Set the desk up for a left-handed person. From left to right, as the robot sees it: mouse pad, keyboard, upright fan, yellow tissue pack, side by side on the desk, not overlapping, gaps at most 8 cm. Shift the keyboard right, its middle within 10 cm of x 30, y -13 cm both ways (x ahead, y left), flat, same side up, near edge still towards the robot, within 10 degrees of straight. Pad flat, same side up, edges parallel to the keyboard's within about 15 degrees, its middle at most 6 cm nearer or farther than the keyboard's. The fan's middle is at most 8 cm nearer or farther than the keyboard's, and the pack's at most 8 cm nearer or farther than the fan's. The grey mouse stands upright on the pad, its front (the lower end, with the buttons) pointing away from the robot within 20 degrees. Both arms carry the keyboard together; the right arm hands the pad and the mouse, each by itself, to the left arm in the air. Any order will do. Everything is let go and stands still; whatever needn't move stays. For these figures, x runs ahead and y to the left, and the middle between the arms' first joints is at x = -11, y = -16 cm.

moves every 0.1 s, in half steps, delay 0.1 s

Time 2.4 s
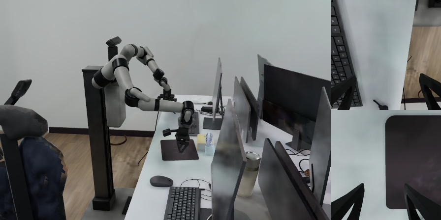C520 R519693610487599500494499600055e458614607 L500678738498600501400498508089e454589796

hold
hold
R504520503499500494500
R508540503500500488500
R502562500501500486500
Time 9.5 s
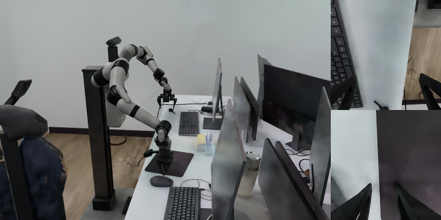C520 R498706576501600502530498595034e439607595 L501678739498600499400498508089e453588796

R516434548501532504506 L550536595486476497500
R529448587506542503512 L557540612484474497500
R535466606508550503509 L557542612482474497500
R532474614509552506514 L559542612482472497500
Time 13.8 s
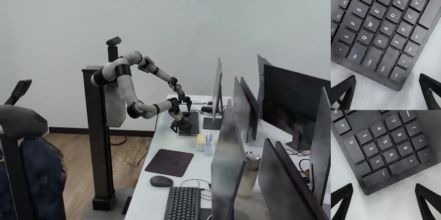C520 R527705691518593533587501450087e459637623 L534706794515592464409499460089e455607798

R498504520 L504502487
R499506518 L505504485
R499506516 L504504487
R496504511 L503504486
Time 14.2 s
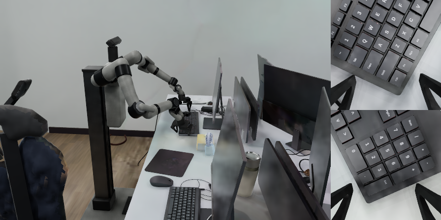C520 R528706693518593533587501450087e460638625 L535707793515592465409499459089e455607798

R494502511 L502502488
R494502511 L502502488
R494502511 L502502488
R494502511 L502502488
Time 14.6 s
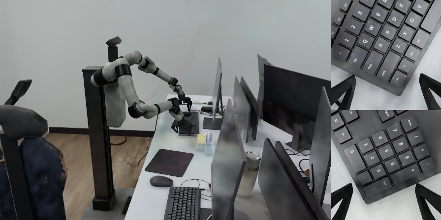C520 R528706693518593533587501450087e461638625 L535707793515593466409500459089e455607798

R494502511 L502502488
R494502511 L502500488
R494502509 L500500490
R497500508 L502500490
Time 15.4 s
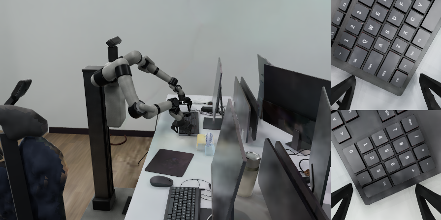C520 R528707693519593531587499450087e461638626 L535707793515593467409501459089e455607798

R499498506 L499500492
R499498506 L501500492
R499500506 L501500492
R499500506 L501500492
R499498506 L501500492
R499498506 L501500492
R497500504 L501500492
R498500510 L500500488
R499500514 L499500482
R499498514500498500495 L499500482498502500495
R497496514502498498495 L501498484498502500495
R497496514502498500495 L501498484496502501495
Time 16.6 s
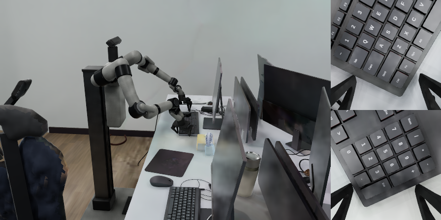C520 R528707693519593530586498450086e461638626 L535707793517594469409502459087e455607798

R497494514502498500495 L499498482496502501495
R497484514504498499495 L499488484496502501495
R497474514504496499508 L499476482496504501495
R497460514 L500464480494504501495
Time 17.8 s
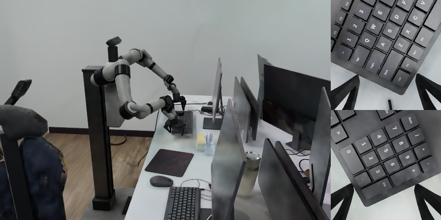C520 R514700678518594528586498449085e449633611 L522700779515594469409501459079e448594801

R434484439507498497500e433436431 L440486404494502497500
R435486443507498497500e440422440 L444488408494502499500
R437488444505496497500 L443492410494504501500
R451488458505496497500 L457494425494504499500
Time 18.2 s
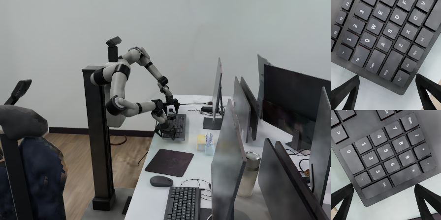C520 R501700662519594528586498448085e436622598 L509700763515594469408502460079e445590801

R456494472506498499500 L463498436494502499500
R474504495507498497500 L481510460
R490514508507496497500e502484500 L489522472
R501512518507496497500e511492504 L497524483
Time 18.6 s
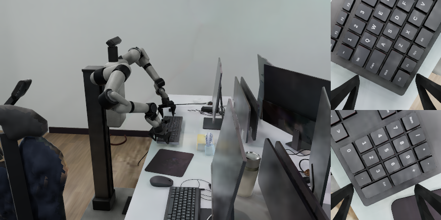C520 R492703654518594528586499448085e429613594 L503701754516594468408502461079e445591801

R510500522507496495500 L500518488
R520492524507498493500 L502512488
R516496523505498495500 L504512489
R516492523505496495500 L504508487
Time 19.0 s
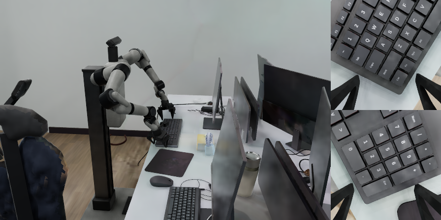C520 R491707653518594528586500448084e430613594 L502705754515594468408501460079e446594801

R514488521505496495500e509496504 L504502487
R512486523507496495500 L504498487
R514486521507498495500 L503498486
R514486523507498495500 L503500486
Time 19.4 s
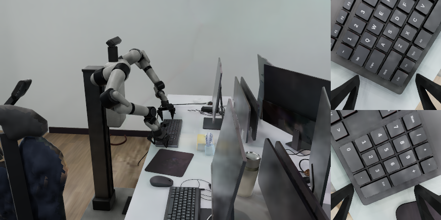C520 R491707653518594528586499449084e431612594 L502706754515594468408501460079e446595801

R514486523507498495500 L504498487
R514486521507498495500 L504498487
R514486523507498495500 L504498487
R514486523507498495500 L504498487
R514486521507498495500 L504498487
R514486523507498495500 L504498487
R514486523507498495500 L504498487
R514486523507498495500 L504498487
R508484512507498495490 L500498498496502499505
R500484498507498495490 L497496508
R494484491505498495507 L495496515496502499514
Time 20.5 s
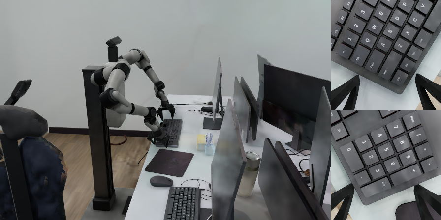C520 R491707653518594529586499449084e431612594 L502706754515594468408501460078e446595801

R486486485502498498511 L491496525498502500513
R491466482500498498508 L492478531502500500509
R498448477 L494458535
R503450450492480497500e488420498 L502428533508496501500
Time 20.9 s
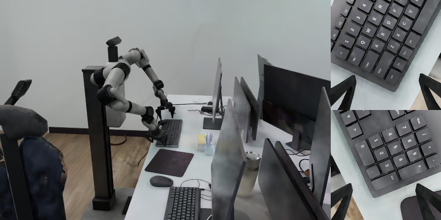C520 R488703653518592534587501450088e428606593 L500702752515592463407500463089e444591801

R511458417487462494500e484410501 L509408526508496501500
R522474382477452490493 L514392511506496501500
R527484377478446488493 L517386505506494501500
R518492381479442492491 L522380500506496501500
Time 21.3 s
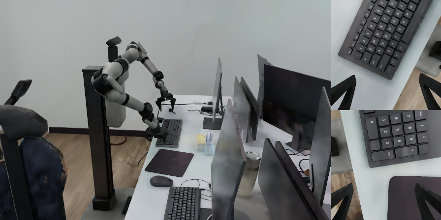C520 R488697642511593534598496479084e425593593 L501684749514592463407500463089e438579801

R516494381479442492495 L527376499506496499500
R515494383481444492493 L531378496502500498500
R515494383481444492495 L532380492498504498500
R511496384481444492493 L538382491492510497500
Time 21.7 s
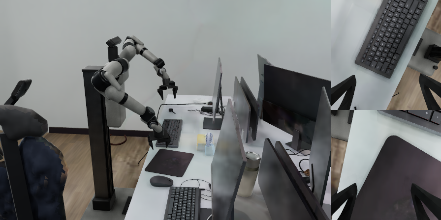C520 R490697624504596528598491518075e424589593 L504662743513591462406499466089e433571799

R512496388481444492495 L543382488486516497500
R514496393481444492493 L554388483476526496500
R515494397483442493495 L566394486471532493500
R517494395483442491493 L560408484469534494500
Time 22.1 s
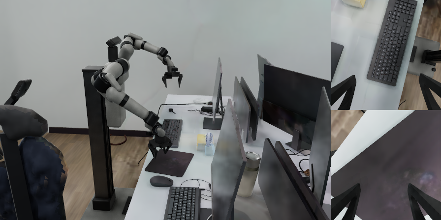C520 R491697600498599515577492563065e426593592 L512636734506584446401498486089e433567798

R519494398483444491495 L555418486470532497500
R515496407487450494494 L544442494478522498500
R513496417489454494500 L534462502484514499500e528508493
R511496439491466494500 L521482510494504501500e512498492
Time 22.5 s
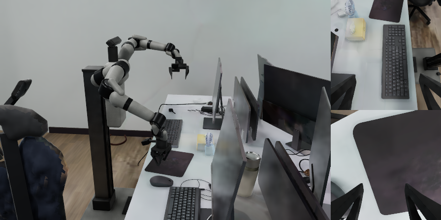C520 R493697583498600505549497587058e430599592 L520621729495573432400501508089e440570798

R508496457493478495500 L517486517
R506494477497490495500 L513486519
R507490483 L510496522502494500500
R508486489 L509496520502494500500
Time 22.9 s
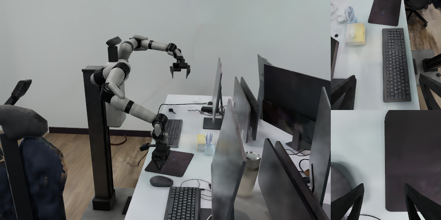C520 R493698574499600500531501595056e432604592 L521620728492571430401501512089e442570797

R508486489 L508498522502494500500
R508486487 L507498518
R508486487 L508498514
R508490491 L504498509
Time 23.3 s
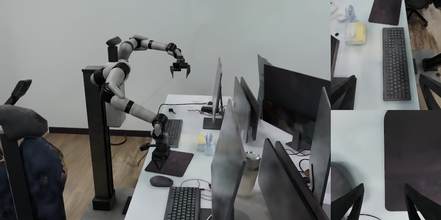C520 R494698574500600500531500595056e432604592 L522620729493571430401501511089e442570797

R505494495 L501500504
R503494494
R501496496
hold
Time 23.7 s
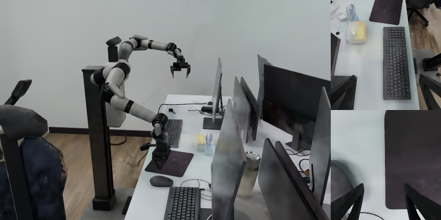C520 R494697574500600500531500595056e432604592 L522620730493571430401501511089e441570797

hold
hold
hold
R514512499
R527524497500498500500
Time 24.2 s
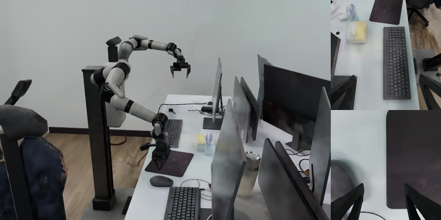C520 R494697573500600499531500595056e432604592 L522620730493571430401501511089e441570797

R522544502
R511556508
R503546505
R495536503
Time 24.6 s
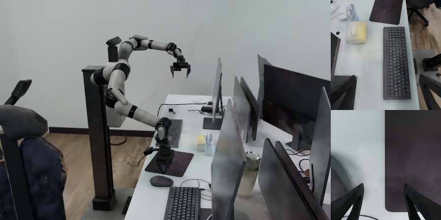C520 R499704573501600499530500595056e436612594 L522620730493571430401501511089e441570797

R498526502
R500522498
R500514500500500500460
R498512500500500502460
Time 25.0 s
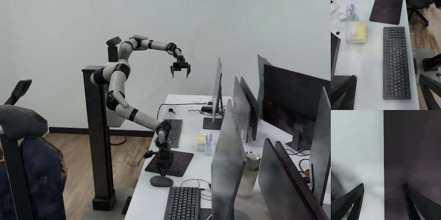C520 R499707574501600501530499595049e437615595 L522620730493571430401501511089e441570797

R493510495497500504460
R486510485495502503479
R489510494498502502491
R489510496497502504492
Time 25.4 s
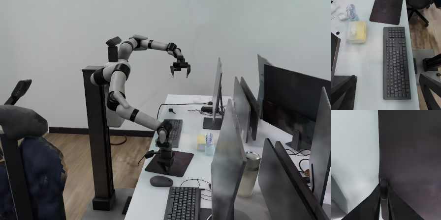C520 R500707574502600501530498595009e438615595 L522620730493571430401501511089e441570797

R490510498498500502492
R490510498
R492510501
R492510499
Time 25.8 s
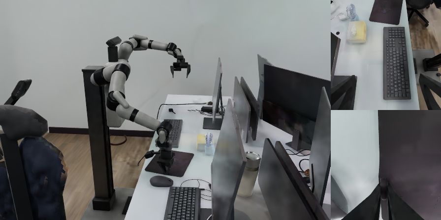C520 R500707574502600501530498595009e437615595 L522620730493571430401501511089e441570797

R490510498
R491510496
R490510498
R491508496
R491510496
R490510498
R491508496
R491508496
R491510496
R491510496
R490490498
R491470502
R494440509
R506416513
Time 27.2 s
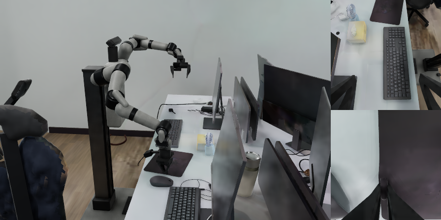C520 R498706575500600500531500595009e436612594 L522619730493571430401501511089e441570797

R515390517
R516380521
R517372530
R518368534
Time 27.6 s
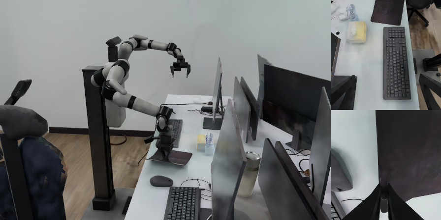C520 R499687580500600501531499595009e433599592 L522619730493571430401501511089e441570797

R521374538
R523384541
R523400551
R524406557
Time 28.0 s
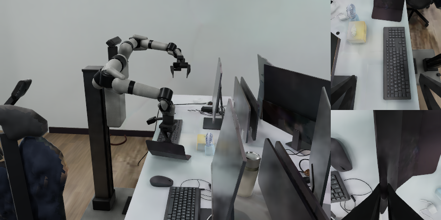C520 R502665588499600500532500595009e432586594 L522619730493571430401501511089e441570797

R524420557
R526432556
R521446551
R521452551
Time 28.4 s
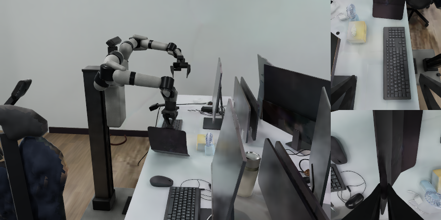C520 R505651599499600500531501595009e432579596 L522619730493571430401501511089e441570797

R521454551502502498492e511472516
R521456553e511474516
R523448553506510501492
R518444556509518504492
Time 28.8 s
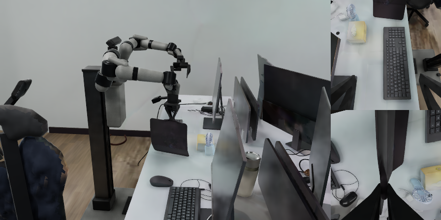C520 R508645609497600502533499594009e433575599 L522619730493571430401501511089e441570797

R512446559515526507492
R511446561517532509492
R510452565519538509492
R511460573522540512492
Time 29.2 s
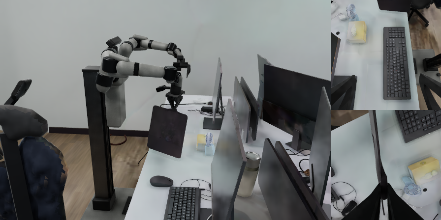C520 R510636619493599512549493587009e434571601 L522619730493571430401501511089e441570797

R508472587526542515492
R509478593528548515492
R510482599530550516492
R513480598530550516492
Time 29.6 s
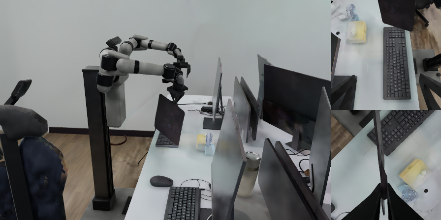C520 R512632637489593535579487559009e433569602 L522619730493571430401501511089e441570797

R513482598530552516492
R510482601530550516492
R509482595528548515492
R510482587526546515492
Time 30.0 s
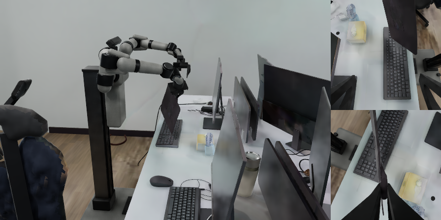C520 R515630657495582557597490522009e432567603 L522619730493571430401501511089e441570797

R509486573522538512492
R507488562519530509492
R506490546513522506492
R504490535509516504492
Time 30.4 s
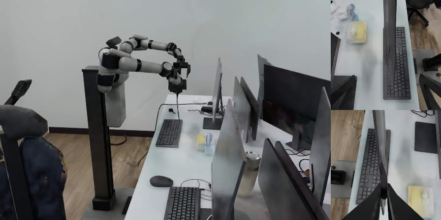C520 R516628669504573568600498497009e433567604 L522619730493571430401501511089e441570797

R503492519504508501492
R501494508
R499494504
R499494504
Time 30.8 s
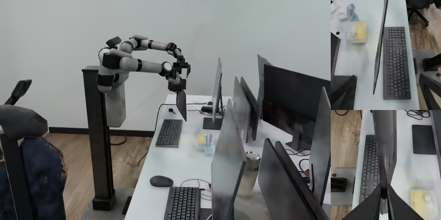C520 R517628673507571570599500490009e434567604 L522619730493571430401501511089e441570797

R499494504
R502494502
hold
hold
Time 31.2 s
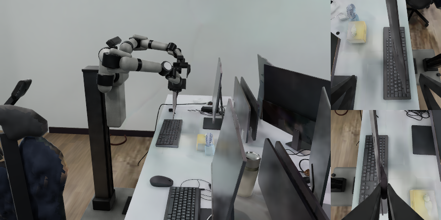C520 R517627674507571570599500490009e434567604 L522619730493571430401501511089e441570797

hold
hold
hold
hold
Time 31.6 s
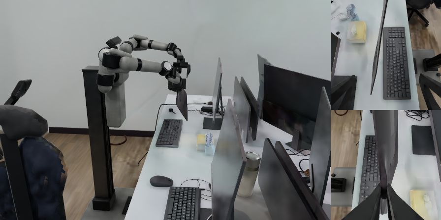C520 R517627674507571570599500490009e434567604 L522619730493571430401501511089e441570797

hold
hold
L499514486
L498530469
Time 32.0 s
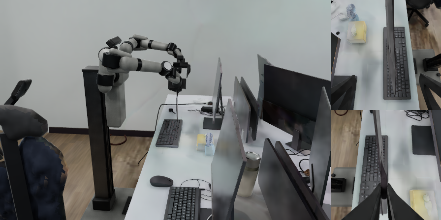C520 R517627674507571570599500490009e434567604 L522619730494571430401501510089e442570797

L495546452
L487562439
L489562437
L491560439
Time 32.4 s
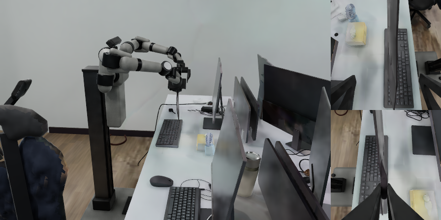C520 R517627674507571570599500490009e434567604 L522626723494571430400501509089e445573797

L489548447
L489538459
L494522477500502500460
L494510489500502500460
